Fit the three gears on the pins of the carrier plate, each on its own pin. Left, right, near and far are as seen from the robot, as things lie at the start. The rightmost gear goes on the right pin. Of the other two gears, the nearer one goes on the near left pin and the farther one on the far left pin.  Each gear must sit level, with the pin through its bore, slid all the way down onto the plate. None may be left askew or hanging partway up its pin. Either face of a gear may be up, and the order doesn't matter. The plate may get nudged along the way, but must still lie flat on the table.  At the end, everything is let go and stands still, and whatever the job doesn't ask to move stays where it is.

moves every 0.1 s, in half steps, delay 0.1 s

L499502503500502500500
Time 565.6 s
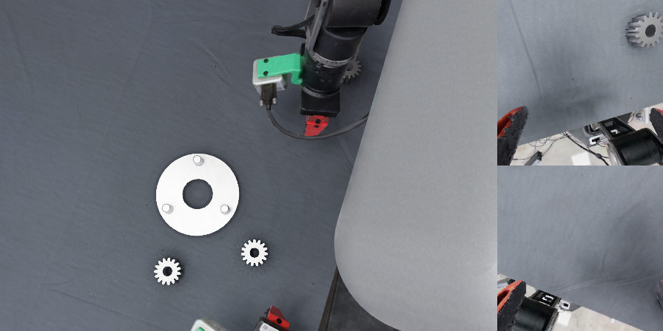C578 R526670307491598480504521598090 L506671227503597524547477585091

L501506510501512502500
L499512522504522505500
L496516533504530507500
L499522540505538509500
L502524550506544511500
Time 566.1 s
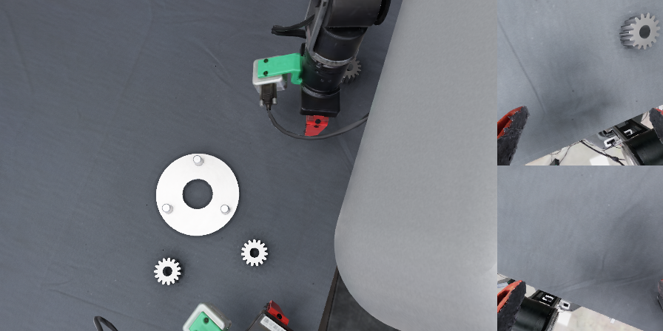C578 R526670307491598480504521598090 L504673232501597526566480572091

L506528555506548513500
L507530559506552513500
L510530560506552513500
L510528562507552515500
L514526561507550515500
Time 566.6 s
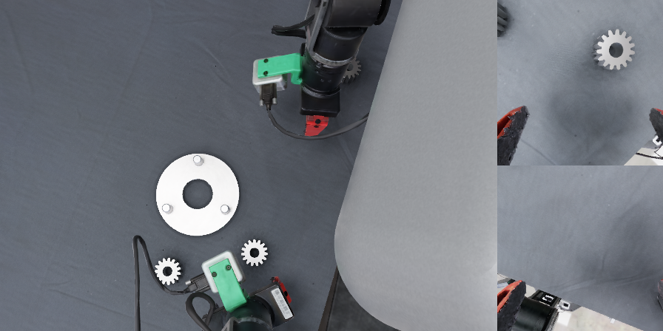C578 R526670307491598480504521598090 L502679244499595530593490534091

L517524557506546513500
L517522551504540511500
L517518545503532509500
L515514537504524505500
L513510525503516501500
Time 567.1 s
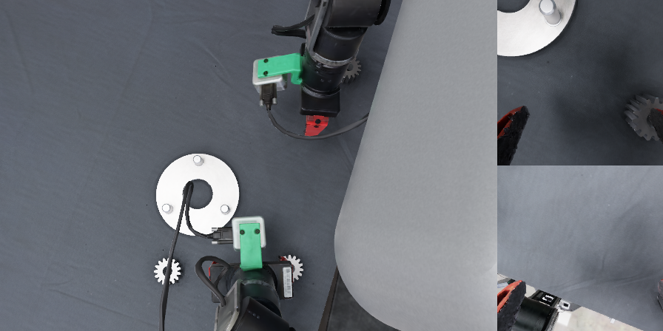C578 R526670307491598480504521598090 L503684254499594533600501502091

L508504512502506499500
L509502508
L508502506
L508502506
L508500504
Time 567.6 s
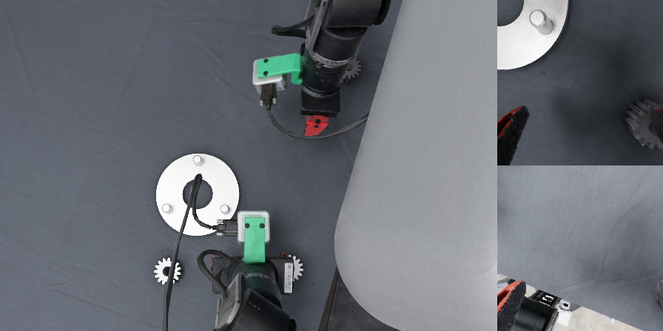C578 R526670307491598480504521598090 L504684255499594534600501499091

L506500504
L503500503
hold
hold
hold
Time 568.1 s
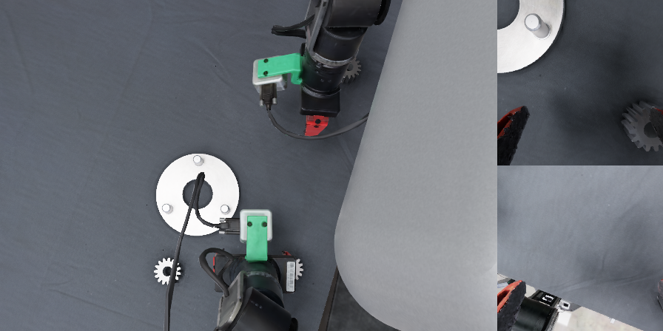C578 R526670307491598480504521598090 L504684256500594534600501499091

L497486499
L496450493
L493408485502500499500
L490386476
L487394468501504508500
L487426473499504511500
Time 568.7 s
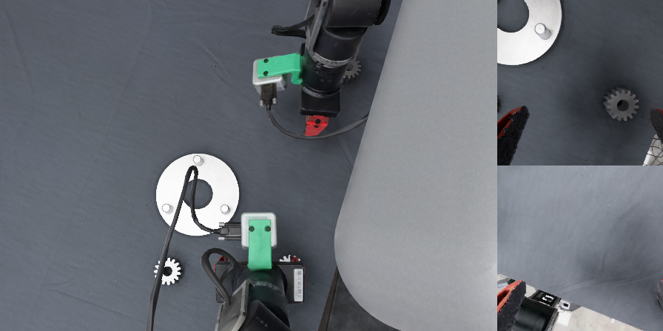C578 R526670307491598480504521598090 L506667252503594534600497500091

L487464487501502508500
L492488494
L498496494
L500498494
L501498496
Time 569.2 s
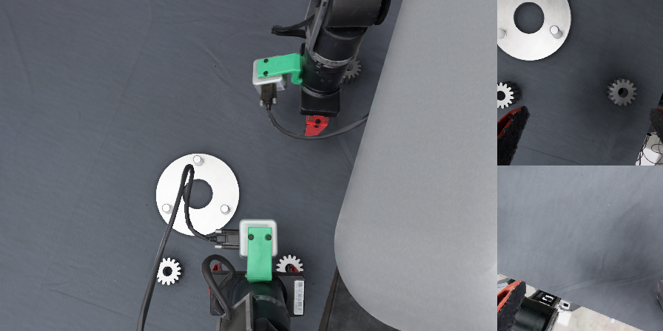C578 R526670307491598480504521598090 L505662250500594534600501499091

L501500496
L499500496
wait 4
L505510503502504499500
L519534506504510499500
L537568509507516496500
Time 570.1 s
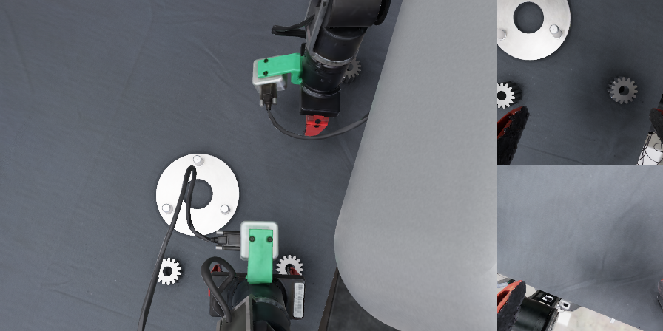C578 R526670307491598480504521598090 L505664251500593536600503494091

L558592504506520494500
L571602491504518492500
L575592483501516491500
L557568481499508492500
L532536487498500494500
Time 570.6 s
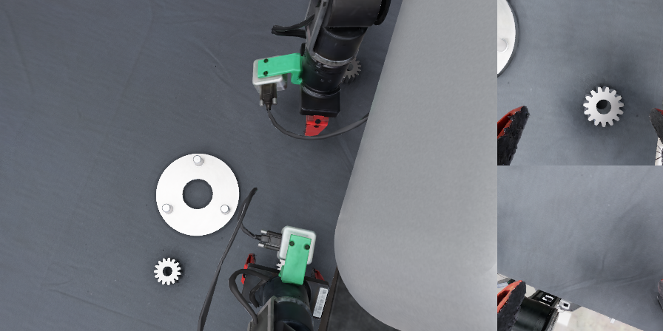C578 R526670307491598480504521598090 L518682251508591540597502477091

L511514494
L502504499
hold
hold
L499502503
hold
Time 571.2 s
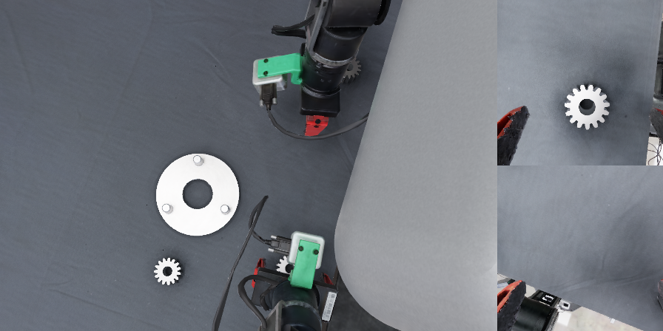C578 R526670307491598480504521598090 L519684250508591540597501478091

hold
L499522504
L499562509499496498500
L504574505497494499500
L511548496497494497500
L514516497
